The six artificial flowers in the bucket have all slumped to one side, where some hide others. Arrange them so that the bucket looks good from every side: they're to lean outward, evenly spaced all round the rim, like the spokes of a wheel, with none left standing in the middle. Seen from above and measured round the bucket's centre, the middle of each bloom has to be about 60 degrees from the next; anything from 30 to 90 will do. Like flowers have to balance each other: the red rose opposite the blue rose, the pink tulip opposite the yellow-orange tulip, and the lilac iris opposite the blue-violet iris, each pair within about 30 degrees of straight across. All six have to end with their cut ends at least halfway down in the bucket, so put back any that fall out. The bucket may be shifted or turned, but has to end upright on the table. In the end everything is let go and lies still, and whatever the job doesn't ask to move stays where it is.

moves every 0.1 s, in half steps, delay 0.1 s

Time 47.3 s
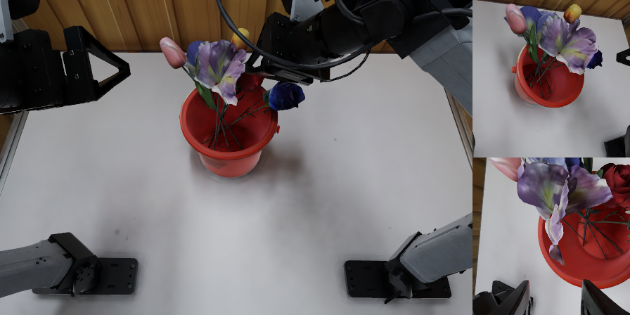C564 R508600335445578532584553514035 L458579315544569558589458482098

R500504500
R500504500
R500504500
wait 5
R486520503498502501500
R472540510496506502500
R468552511494506500500
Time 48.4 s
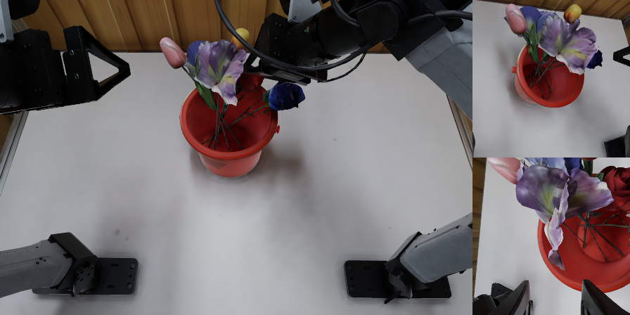C564 R506602336445577532583553514034 L458579315544569558589458482098

R472548510494506500500
R477542512496506500500
R485526506497506499500
R489520505
R488518507
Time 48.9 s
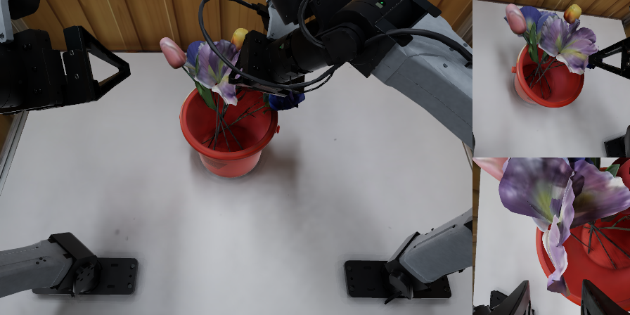C564 R501610338445577532583554511034 L458579315544569558589458482098

R488520507
R490522506
R489520505
R489518505
R489516505
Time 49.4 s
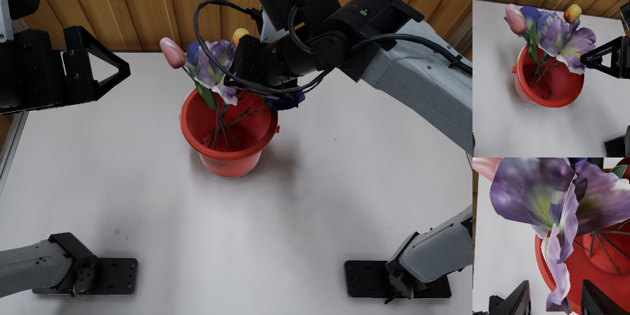C564 R499613340446577532583554511034 L458579315544569558589458482098

R493514503
R494510502
R496506502
R498504501497502499466
R498504501497500499466
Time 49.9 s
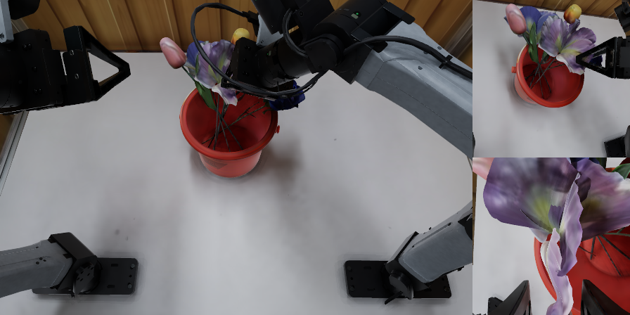C564 R498615340446578532584554510024 L458579315544569558589458482098

R498502501497500499488
R497500499500500500493
R497498499500500500493
R500498500500500500493
hold
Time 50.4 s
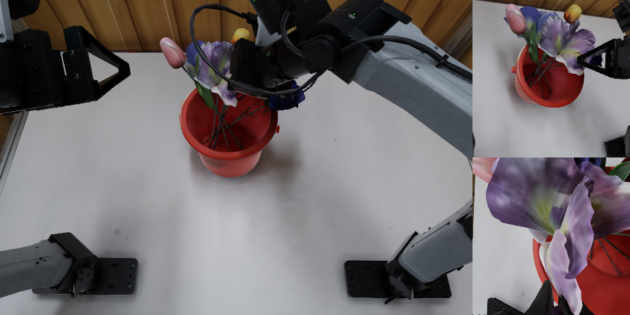C564 R498615340446578532584554510007 L458579315544569558589458482098

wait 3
R502480495503498501493
R507464491507498501493
R512440482514494503493
R517420478519490505493
R527400465532482509493
R533384454544476512493
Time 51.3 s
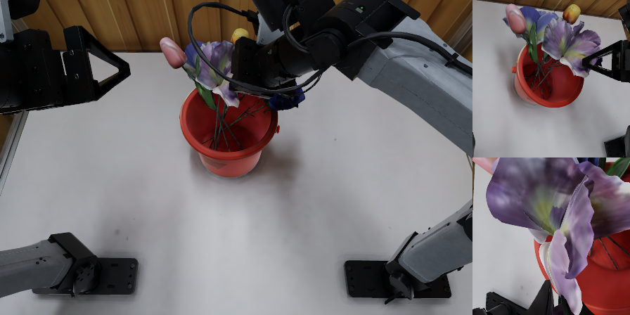C564 R499611338447578531584552513007 L458579315544569558589458482098

R535398442548474511493
R533430443545476505493
R530466453536480498493
R521490472524488495493
R519496479522490495493
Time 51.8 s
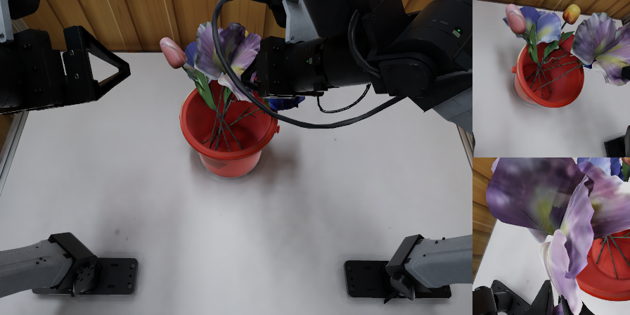C564 R503596328437566540578551537007 L458579315544569558589458482098

R517496478521492498493
R520494475521492498493
R519488477520492501493
R518490482520494501493
R517494482517494499493
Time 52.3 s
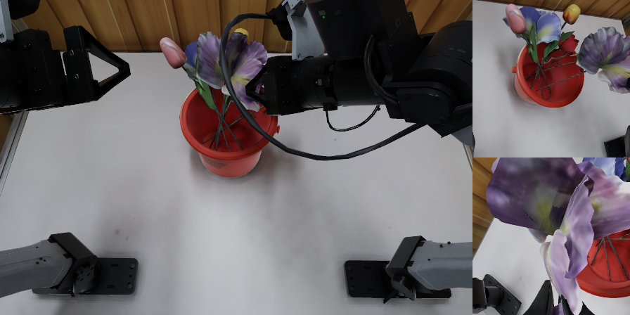C564 R505596323436563543576547545007 L458579315544569558589458482098

R517496482516494498493
R515494485515494500493
R513494490513496501493
R513494495511498500493
R509494496508498499493
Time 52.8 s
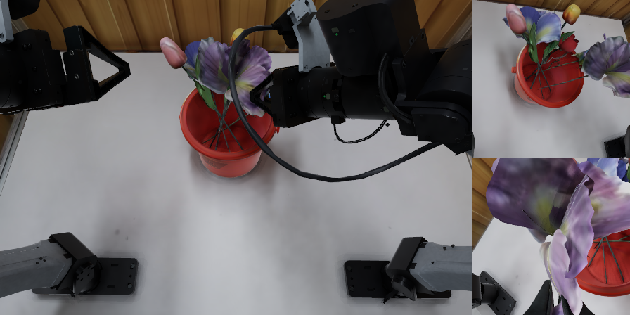C564 R506596321435561545575543550007 L458579315544569558589458482098

R510496498506498500493
R509496496507498501494
R509494496
R507494497
R504496500
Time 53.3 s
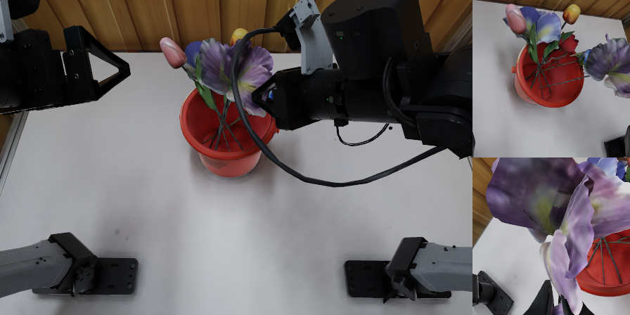C564 R507596320434560546574542552007 L458579315544569558589458482098

hold
hold
hold
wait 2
R513506475512500502494
R526512448525498503494
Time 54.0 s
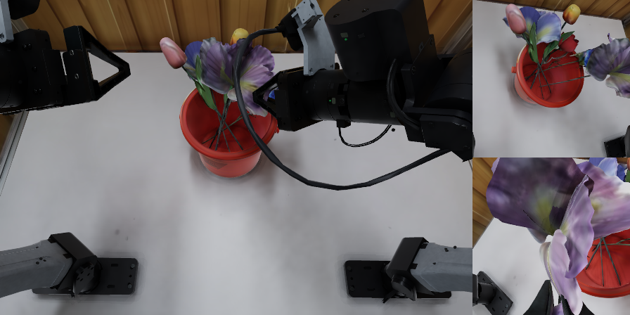C564 R507596320434559546574541553007 L458579315544569558589458482098

R527508454522500500494
R535506460526500500494
R537518459529500501494
R536526457525498498494
R542522459530496500494
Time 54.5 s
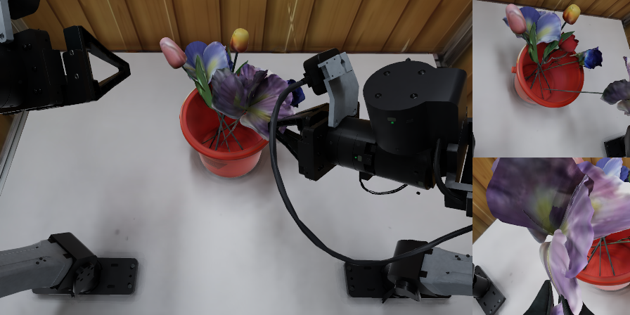C564 R513599308430548552570534563007 L458579315544569558589458482098

R542528461536494503494
R537532470528496499494
R533546484529494497494
R524560495533492495494
R517566495527490491494
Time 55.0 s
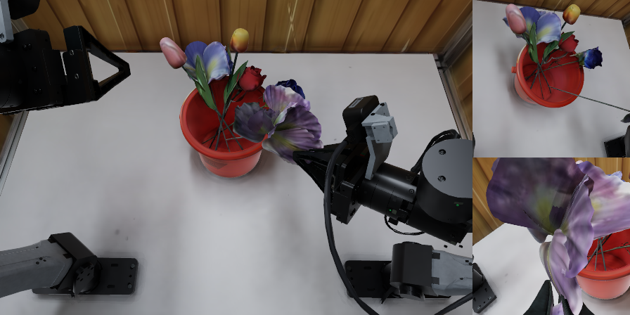C564 R521604300424532556564524573007 L458579315544569558589458482098

R506566504523488488494
R495568515521486489494
R493564514516486487494
R486568512514480486494
R478564515514476488494
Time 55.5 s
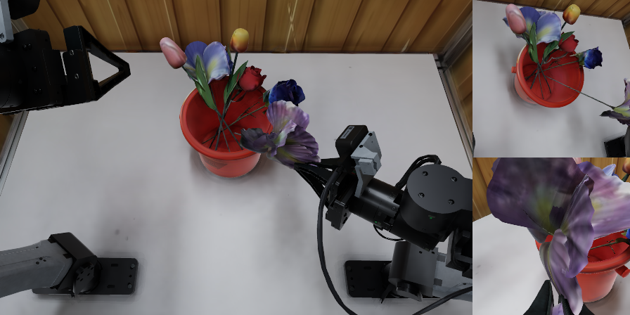C564 R523617304424526559563510577007 L458579315544569558589458482098

R482556509511478489494
R480556504507476486494
R477550507508476488494
R479552511507478486494
R482550503503480486494
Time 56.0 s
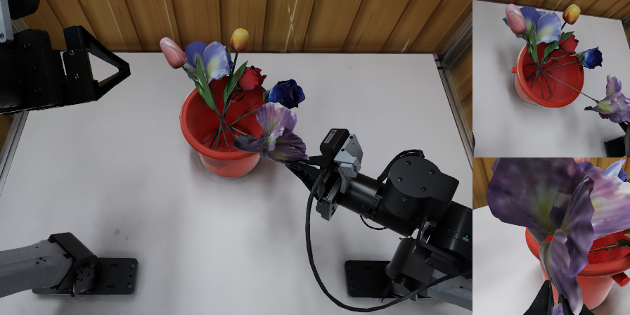C564 R521627309421524556558500582007 L458579315544569558589458482098

R483538501504480488494
R486530502503482492494
R486528503503486492494
R487528501501486493494
R489526500501488493494
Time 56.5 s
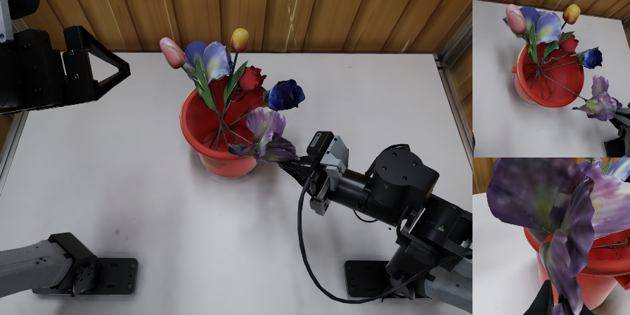C564 R519632312418526551551493585007 L458579315544569558589458482098

R490526502500488494494
R491524504500490494494
R492520501498490494494
R494514496496492495494
R495510493497494497528
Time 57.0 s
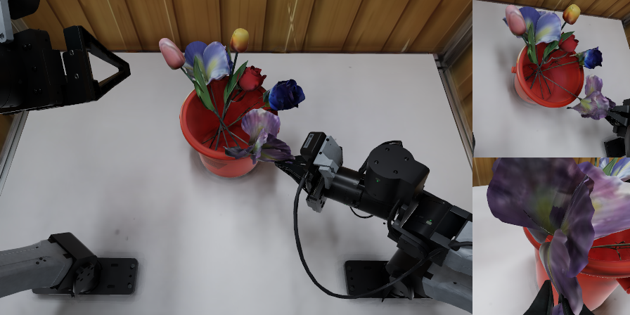C564 R518635313417528549548489587007 L458579315544569558589458482098

R496508495497494499528
R496508495496494500519
R496508495495496498500
R497508497
R499504498
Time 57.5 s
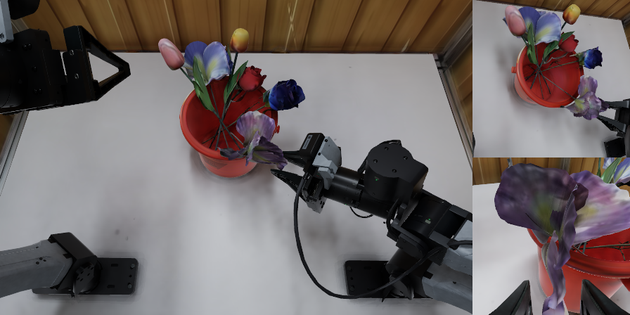C564 R517636313417528548547489588034 L458579315544569558589458482098

hold
hold
hold
hold
R498496501
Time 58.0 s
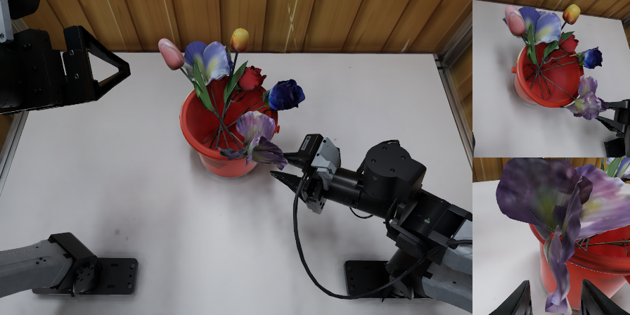C564 R517637313417530547546490588034 L458579315544569558589458482098

R498496501
R498496501
R500496500
R501496502
R501496502
R498496501
R498496501
R501496502
R501496502
R500496500
R498496501
R500496500
R500496500
R500496500
R500496500
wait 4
R523498493492502506500 L489508520497504499500
R547496487483504511500 L478518537497506499500
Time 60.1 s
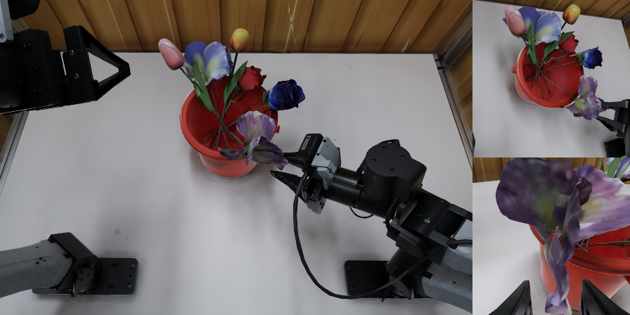C564 R518637313417531547546491588034 L457579316543569558589458483098

R562496498475508517500 L474528552495514498500
R562508505467506520500 L479540554491526499500
R537516500471500514500 L496532536493528499500
R519516514470494517525 L502534542491534495500
R513520536466494518525 L494534548492532490500
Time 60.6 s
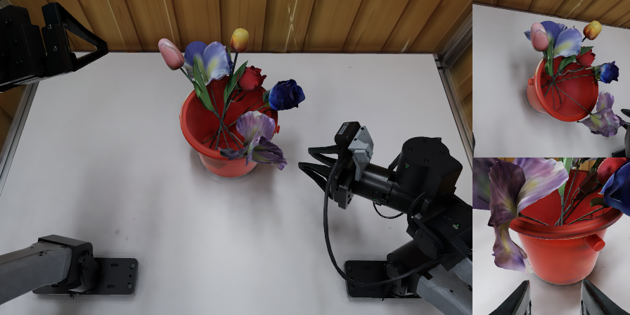C564 R531636316420531552556508582040 L449582326543570557589456485098

R512520539469496515512 L493530540494528492500
R506506541469492519536 L505522517495526493500
R504488550471492525536 L512512497498520494500
R502486540477492523517 L510508494498512494500
R497482536475490523500 L507508495498508496500
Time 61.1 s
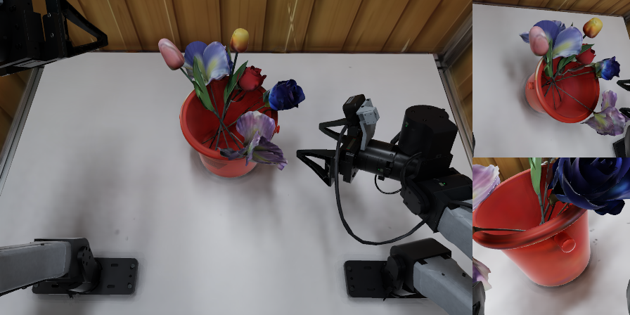C564 R535639328419533548557531576093 L447585333551570550586454477098

R497474536478488524500 L505510496497506497500
R499466544480490525500 L503510497497504497500
R499472533481490521500 L503508497
R497476523483490516500 L501506497
R497478519486492512500
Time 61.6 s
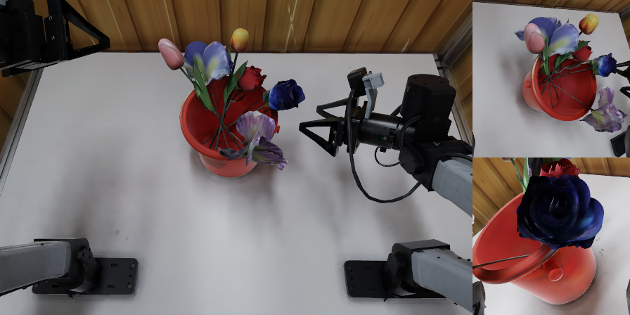C564 R535635338413529541550548572093 L448586333553569548584452476098

R499486513487494510500
R500492511488496507500
R502494510488496507500
R502494510490496506500
R503494512490496506500
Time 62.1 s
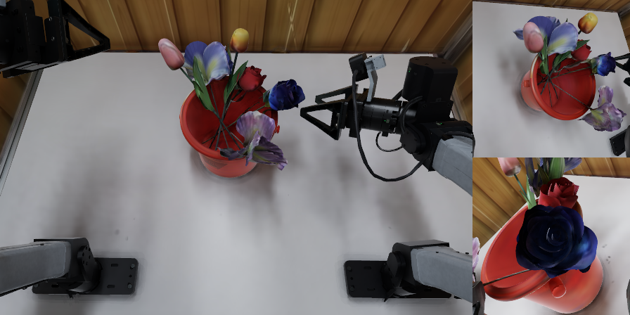C564 R535631342411527538547555569093 L448586333554569548584452475098

R502496510492496506500
R502498506493496505500
R502502499495496504500
R501504497
R501506497
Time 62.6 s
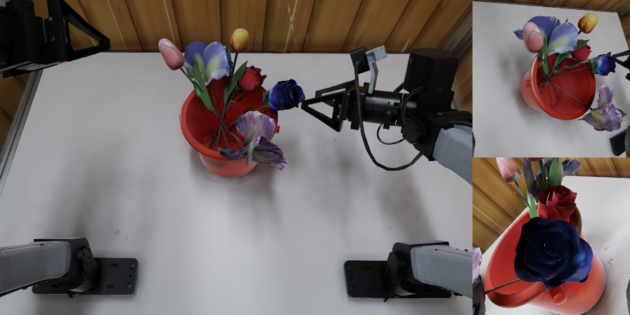C564 R535629344411527536545558568093 L448586333554569548584452475098

R501506497
R502506499
R502504499
hold
hold
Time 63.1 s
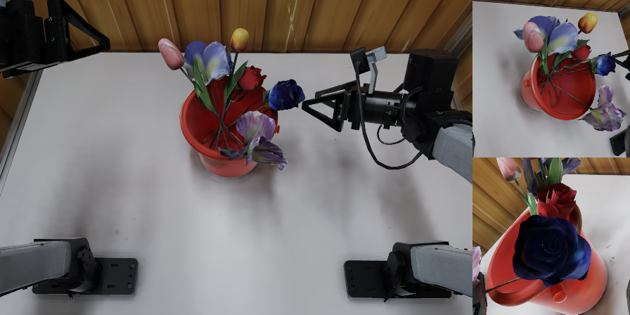C564 R535630344410527535544560567093 L448587333554569548584452475098

hold
hold
hold
R478508505499502498500
R461514510498502496500
R453520511494502496500
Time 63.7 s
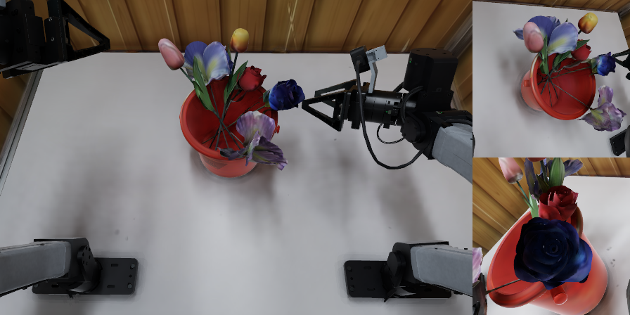C564 R534630344410526535543559569093 L448587333554569548584452475098

R468524507490504496500
R476520510492506497500
R475514513497506497500
R474514511497506497500
R476514510497506497500
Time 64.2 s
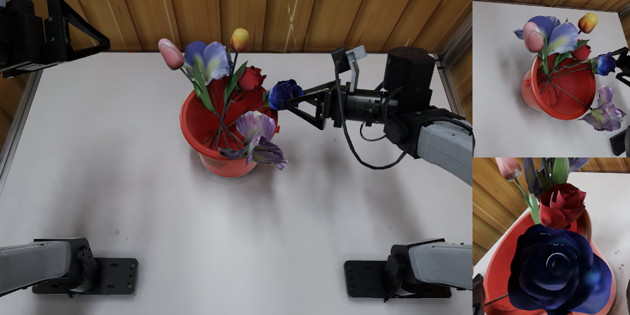C564 R527632346410527533543560567093 L448587333554569548584452475098

R480512510497506497500
R480512508497504497500
R480510508
R480506508
R484502509
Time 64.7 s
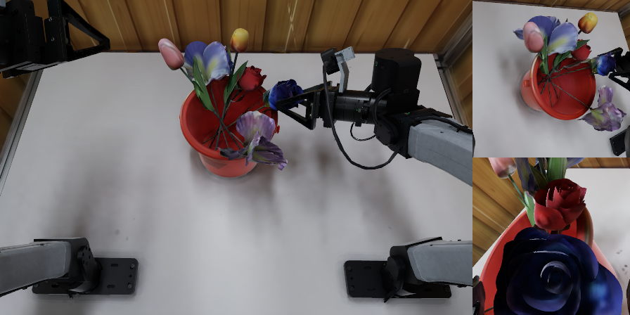C564 R524634347410529533544561566093 L448587333554569548584452475098

R490500506
R492498508502504499460
R493496505502504499460
R493498505502502499460
R493498503501502497460
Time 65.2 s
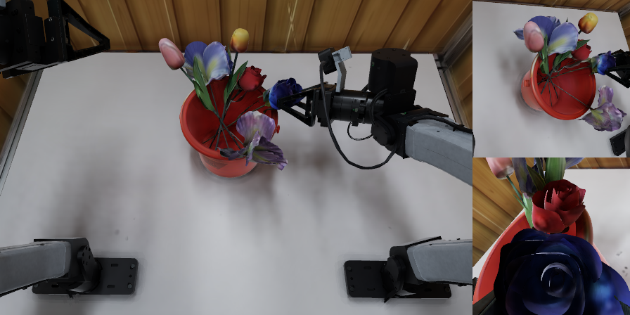C564 R523635347410529534544561566057 L448587333554569548584452475098

R494498502501502497460
R497500503502502499460
R499500503500502500460
hold
hold
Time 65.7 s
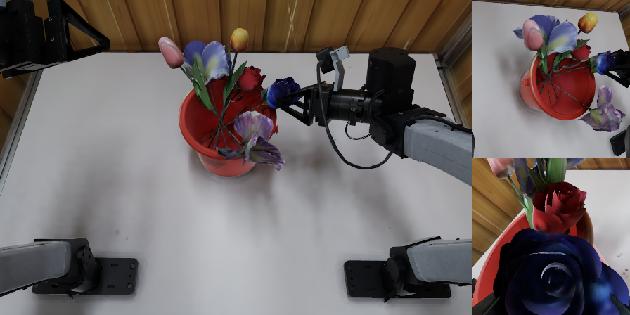C564 R522634347411529534545561566056 L448587333554569548584452475098

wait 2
R500498496507496497490
R501496491516492496490
R503492486526486494490
R505488481533482491490
R507484475540480488490
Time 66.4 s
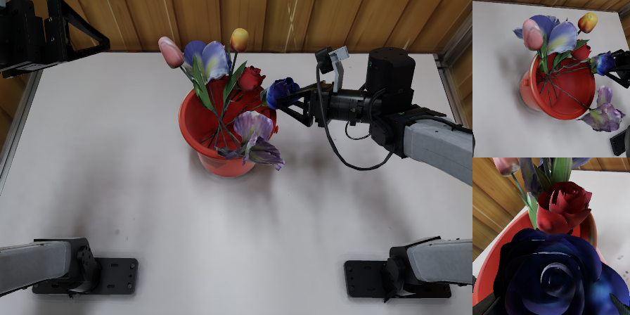C564 R522634347410528533543557570056 L448587333554569548584452475098

R507480471543478484490
R506474467547478483490
R506468467551478481490
R500450463548482474490
R495432461545488468490
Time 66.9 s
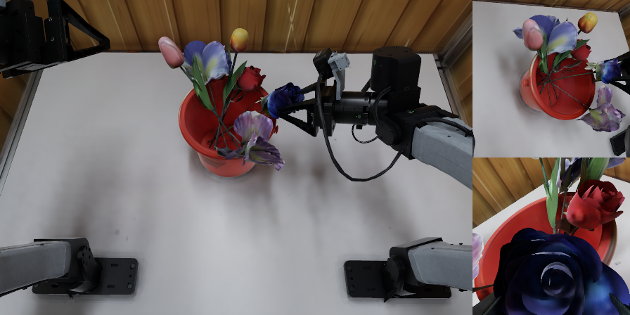C564 R522631341409532528539537584055 L448587333554569548584452475098

R483412464542496465490
R476404473537504463490
R468406481532512461490
R466412486528518458490
R465422488526522457490
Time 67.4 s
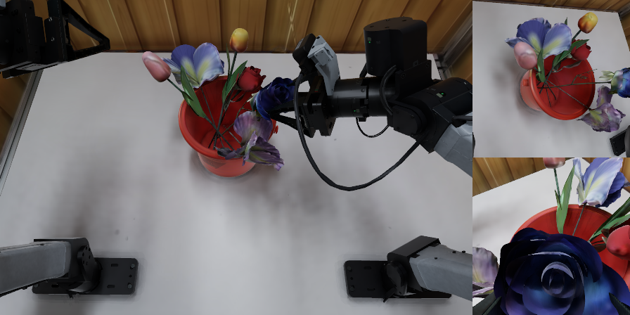C564 R515615332418548529540513591055 L448587333554569548584452475098

R464430496526524457490
R482464509517522469490
R502490521512520482490
R517506521504516490490
R513506510500510494490
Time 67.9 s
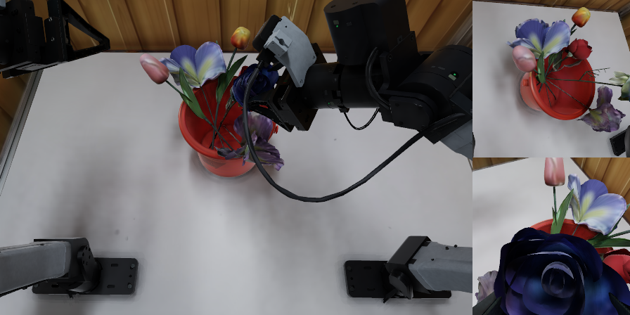C564 R507604329431559542546492588055 L448587333554569548584452475098

R510504502498506496490
R506502500
R504500498
hold
R501498497
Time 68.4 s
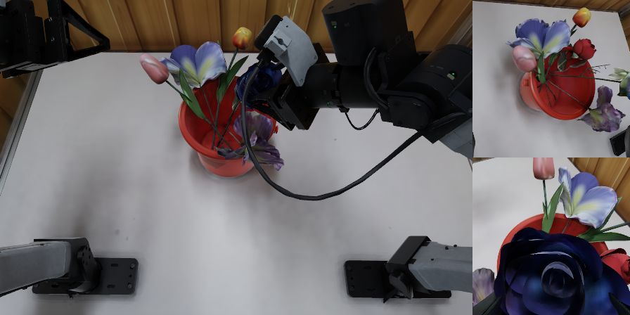C564 R509605330434561544549491586055 L448587333554569548584452475098

R501496497
R501496497
hold
hold
hold
R475498491504502488490
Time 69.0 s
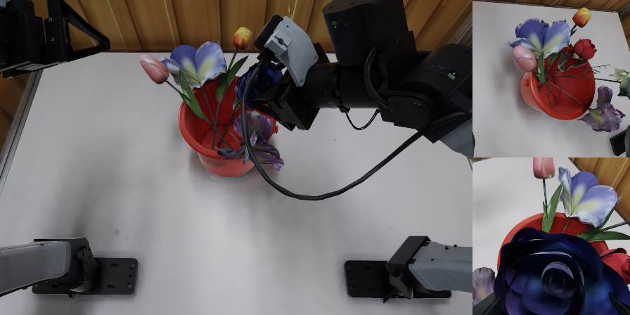C564 R509605330434561544550491586055 L448587333554569548584452475098

R447498483505506474490
R427508487509512464490
R428526499511522459490
R455526512512524467490
R457530518516528470490
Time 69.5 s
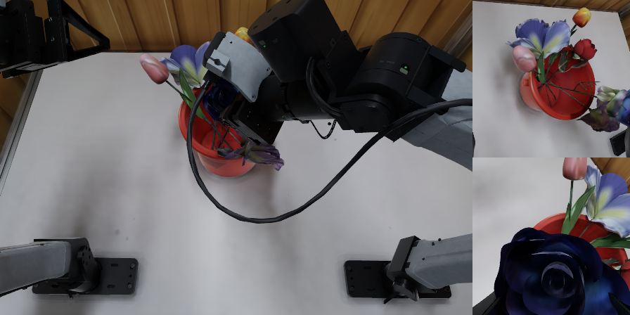C564 R496605323445571544545481587055 L448587333554569548584452475098

R457534516517528469490
R450538510516524472490
R456556509520524470490
R460560508525522470490
R468556507524520475490
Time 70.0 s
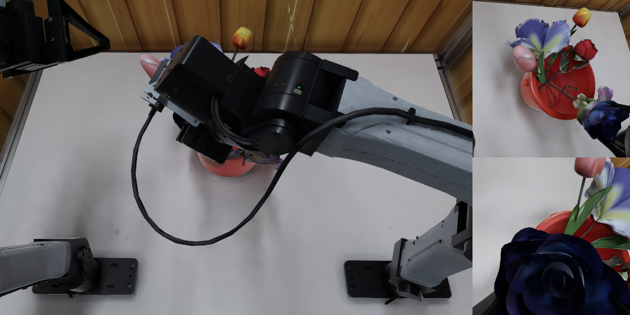C564 R484613321465576555548464580055 L448587333554569548584452475098

R477558507526518474490
R487554510526516479490
R489550509524512479490
R494546511523510482490
R495548513518510482490
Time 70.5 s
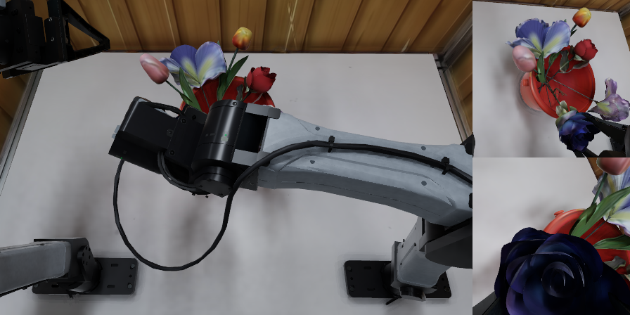C564 R478622319477572566547449572055 L448587333554569548584452475098

R498548512515510483490
R498546512511508485490
R498542510510506487490
R498538510509506490490
R495540509509506490490
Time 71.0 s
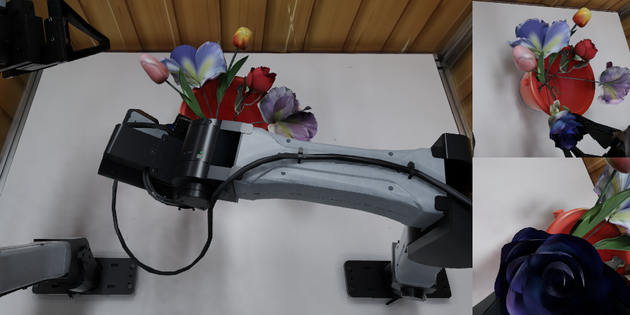C564 R477626320483569571546442567055 L448587333554569548584452475098

R495542509508506488490
R496540506506504489490
R498532505505504491490
R499526503502502495490
R499524503502502495529
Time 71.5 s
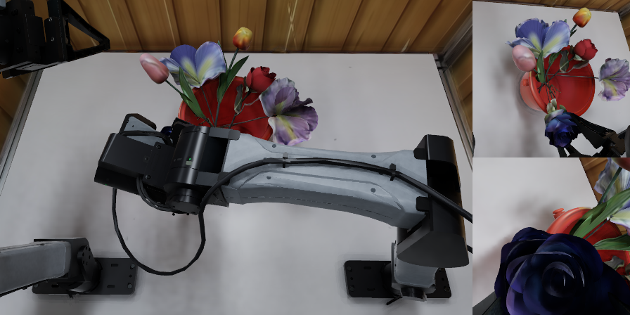C564 R476628321487567573545439565055 L448587333554569548584452475098

R499524503502502495529
R499524503502502495523
R502524504501502493500
R503520503501502493500
R505512502
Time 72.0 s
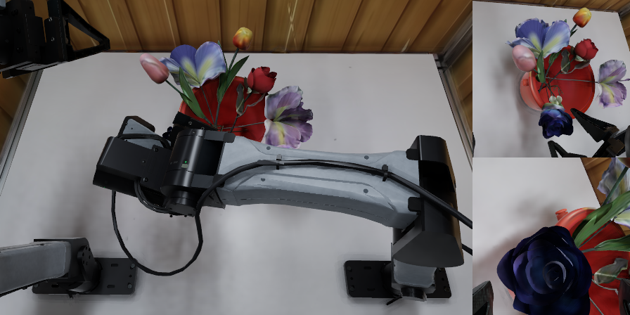C564 R476630321488567573545438564083 L448587333554569548584452475098

R504506500
hold
hold
hold
R519484483492496506500
R538468467484494513500
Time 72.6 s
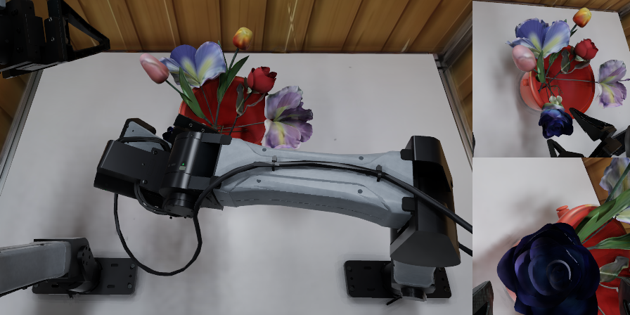C564 R476632321489567574544437564083 L448587333554569548584452475098

R560452473478486520500
R571430484474480526500
R571432494476476525500
R573448509475472519483
R574466511475468513483
